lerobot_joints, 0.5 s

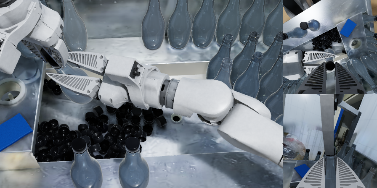R joints -56 -36 -54 -93 24 5 21, 569 162 339, 42 90 -12, 88 -36 32, 34. L joints -44 45 130 -101 37 -52 -30, 549 159 387, 30 -12 -95, 43 90 2, 28. Camera 20 17 981, 59 -3 -81, -6 -100 0
{"right_j1.pos": -55.9, "right_j2.pos": -35.8, "right_j3.pos": -53.8, "right_j4.pos": -93.5, "right_j5.pos": 23.7, "right_j6.pos": 5.4, "right_j7.pos": 20.7, "right_grip.pos": 29, "left_j1.pos": -44.2, "left_j2.pos": 44.8, "left_j3.pos": 130.1, "left_j4.pos": -101.5, "left_j5.pos": 37.0, "left_j6.pos": -52.4, "left_j7.pos": -30.5, "left_grip.pos": 23}

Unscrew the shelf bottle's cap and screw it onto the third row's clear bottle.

{"right_j1.pos": -55.9, "right_j2.pos": -35.7, "right_j3.pos": -53.8, "right_j4.pos": -93.3, "right_j5.pos": 23.7, "right_j6.pos": 5.6, "right_j7.pos": 20.7, "right_grip.pos": 0, "left_j1.pos": -44.3, "left_j2.pos": 52.0, "left_j3.pos": 132.4, "left_j4.pos": -110.9, "left_j5.pos": -1.1, "left_j6.pos": -11.8, "left_j7.pos": -55.6, "left_grip.pos": 18}
